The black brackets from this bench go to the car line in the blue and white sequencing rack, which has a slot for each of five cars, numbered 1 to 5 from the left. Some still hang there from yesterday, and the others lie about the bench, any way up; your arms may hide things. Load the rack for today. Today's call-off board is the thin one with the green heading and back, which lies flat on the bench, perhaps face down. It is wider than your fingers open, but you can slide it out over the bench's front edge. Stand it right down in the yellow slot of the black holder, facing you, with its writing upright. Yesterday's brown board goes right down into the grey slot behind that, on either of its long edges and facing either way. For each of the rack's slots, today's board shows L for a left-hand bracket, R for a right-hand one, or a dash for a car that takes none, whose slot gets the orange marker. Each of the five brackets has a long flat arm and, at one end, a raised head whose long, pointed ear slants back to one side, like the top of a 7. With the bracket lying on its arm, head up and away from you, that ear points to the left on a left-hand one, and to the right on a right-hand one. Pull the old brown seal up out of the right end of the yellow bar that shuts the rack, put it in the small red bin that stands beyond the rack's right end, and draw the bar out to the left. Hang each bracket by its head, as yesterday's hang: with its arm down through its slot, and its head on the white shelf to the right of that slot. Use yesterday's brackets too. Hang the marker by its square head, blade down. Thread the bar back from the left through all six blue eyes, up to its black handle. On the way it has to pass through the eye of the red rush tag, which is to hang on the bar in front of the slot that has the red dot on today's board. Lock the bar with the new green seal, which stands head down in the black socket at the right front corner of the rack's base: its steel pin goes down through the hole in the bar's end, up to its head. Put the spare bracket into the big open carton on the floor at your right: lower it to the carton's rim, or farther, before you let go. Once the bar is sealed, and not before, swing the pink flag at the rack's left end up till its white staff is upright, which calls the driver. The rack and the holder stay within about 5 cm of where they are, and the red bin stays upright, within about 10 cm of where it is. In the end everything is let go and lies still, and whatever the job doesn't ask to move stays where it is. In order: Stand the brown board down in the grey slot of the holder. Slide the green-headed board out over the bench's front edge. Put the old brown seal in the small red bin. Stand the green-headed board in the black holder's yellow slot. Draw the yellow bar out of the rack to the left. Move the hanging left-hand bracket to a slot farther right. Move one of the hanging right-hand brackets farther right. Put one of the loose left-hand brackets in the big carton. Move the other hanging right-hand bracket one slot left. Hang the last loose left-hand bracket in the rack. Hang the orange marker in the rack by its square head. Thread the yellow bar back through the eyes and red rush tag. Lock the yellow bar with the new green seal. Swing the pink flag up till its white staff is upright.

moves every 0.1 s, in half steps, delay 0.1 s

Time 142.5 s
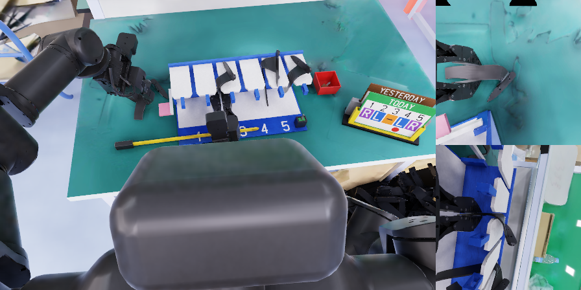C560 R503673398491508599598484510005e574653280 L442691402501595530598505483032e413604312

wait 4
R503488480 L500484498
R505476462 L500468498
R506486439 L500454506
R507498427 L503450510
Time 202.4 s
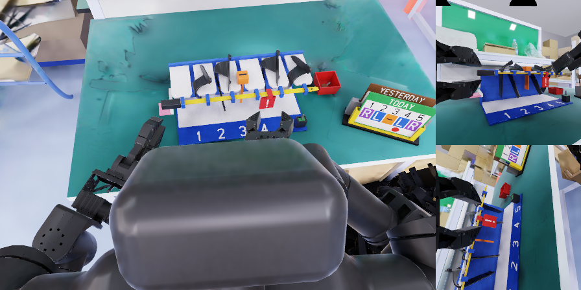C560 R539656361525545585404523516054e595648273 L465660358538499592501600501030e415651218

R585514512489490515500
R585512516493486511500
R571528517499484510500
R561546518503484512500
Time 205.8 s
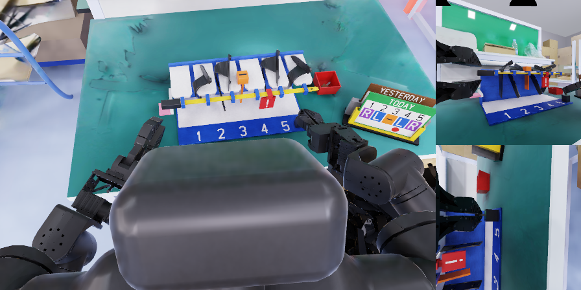C560 R566681381488550586401500486005e614637252 L465660358538499592501600501030e415651218

R500480500500500500495 L504494502495504492500
R500458500 L508488503493508484500
R500440498500500502495 L512480505492510478500
R502434494500500504495 L515480507488512473500
R502436478495502514495 L515480507488514473500
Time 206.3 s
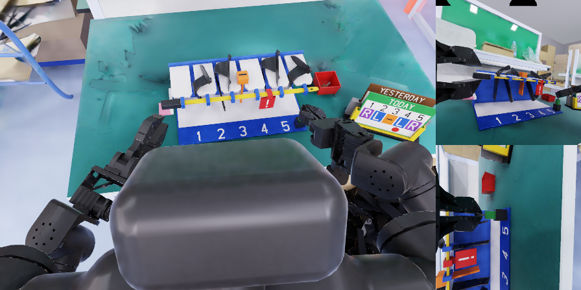C560 R566673380487551585401498486005e615636252 L468656358544499590514599495030e414652220

R507440461492504525495 L513480507488514475500
R510460469493502519495 L508488505493508482500
R500466476491504521495 L511484507493510480500
R486458475486504531495 L517480507488514471500
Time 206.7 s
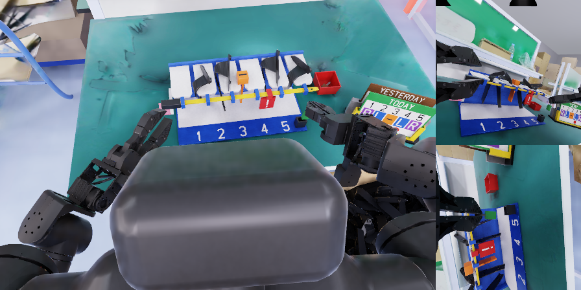C560 R565663373480554582402483488005e617635250 L470652359551497586530594486030e412652225

R475454490486504535495 L519478507488514469500
R470460506486506535495 L521480507486516469500
R461464509486506535495 L521478507486516469500
R459464511486504535495 L519476507488516469500
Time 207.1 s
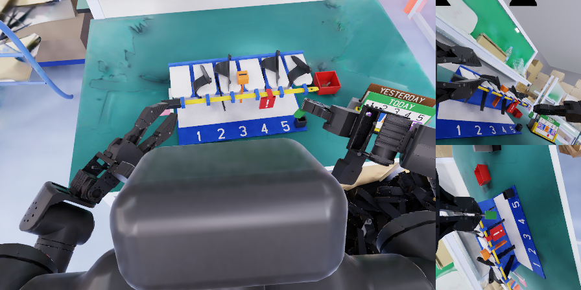C560 R559656371469556577410458494005e615636252 L474647360559492580549583473030e412654230

R457464509487504537495 L521478507488516469500
R459466509487506537495 L519478509486514469500
R456468507484504535495e493504521 L521476507486514469500
R457468509484504535495e495504520 L521476507488516469500
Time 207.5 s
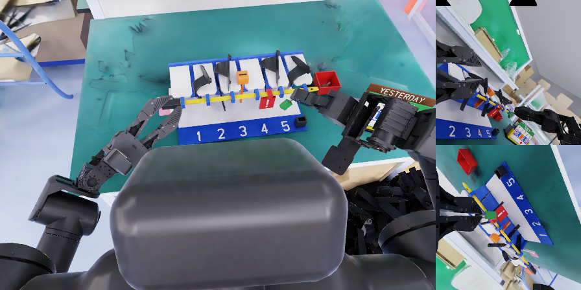C560 R550648372456554572424435503005e613639257 L477641361565485575563566459030e413655236

R459468509486504535495 L521478507488516469500
R458470507484504535495 L521478507486516469500
R458470507484504535495 L522476504486516469500
R458468507487504537495 L523476506488516469500
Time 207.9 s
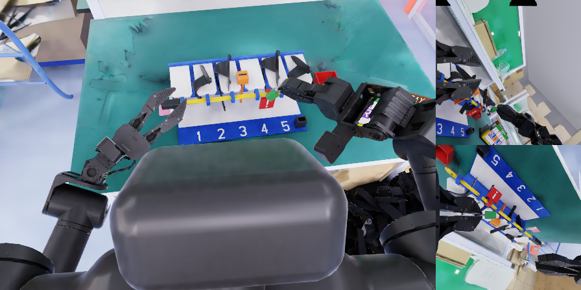C560 R541642373445549567444419513005e610641260 L481636362568476569571546446030e416657241

R460470505485504537495 L523476506488516467500
R462472505484504535495 L521476507488514467500
R460472507484504535495 L523478506486516469500
R460472505485504537495 L523478506486516469500
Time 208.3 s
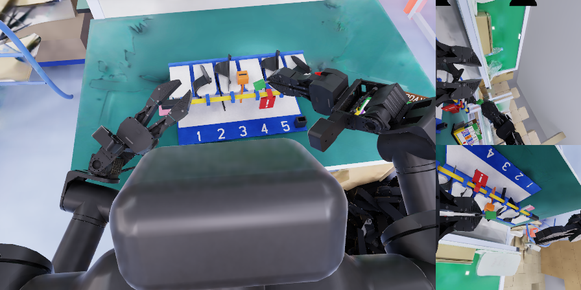C560 R533635374435541564467409524005e604645262 L485630363568465564572523435030e421659245

R462472505485504537495 L521474507488516469500
R462472505485504537495e470518500 L522476504488516469500e510502521
R462472505485504537495e470516498 L522476504488516469500e506500522
R462474503484502535495 L524476504486516469500
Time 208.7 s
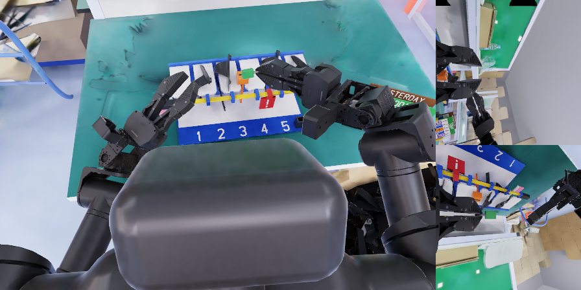C560 R525629375427529562494407536005e596650262 L488625365566455560567499426030e425660248

R462472503486502535495 L524476504486516469500
R462470505487504537495 L522472502488516469500
R462470503485504537495 L520474505490516469500e511500519
R462470503485504537495 L520476505490516471500e504498522
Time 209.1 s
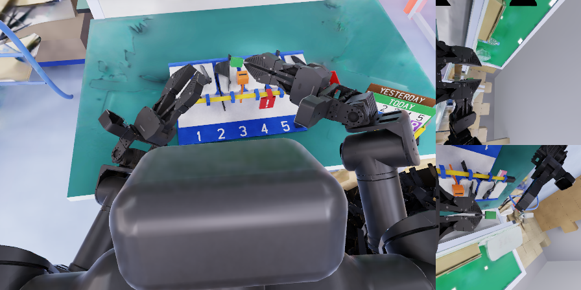C560 R518624376423516562518413545005e588654262 L492619366561446558556477420030e429661250

R468476502488502529495e492504495 L518488503491510483500
R476484500491502521495e514496497 L512492501495506490500
R484494499493500513495 L506492500497504492500
R486496497493500513495 L506494502498504494500e487496513
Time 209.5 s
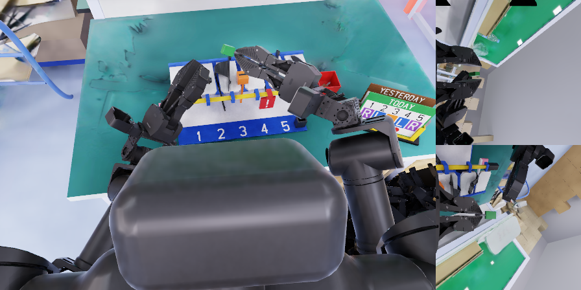C560 R513619377422506563535422551005e584655261 L494617366558442557547467418030e430661253

R490494501495502510495 L504496502498502494500e481494515
R488494501497500508495e518494501 L506500500
R490494501497500510495e526492502 L506502500
R490498499495500508495
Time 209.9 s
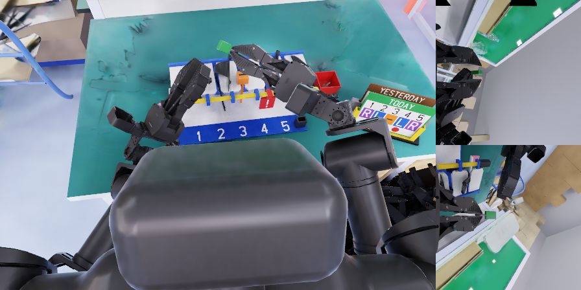C560 R511617377422501563542427553005e584655261 L495616366557441557545465418030e428660255

R492498499496500506495 Le485496509
R494498498 Le485496509
Re510496501 L504502500
Re512496501
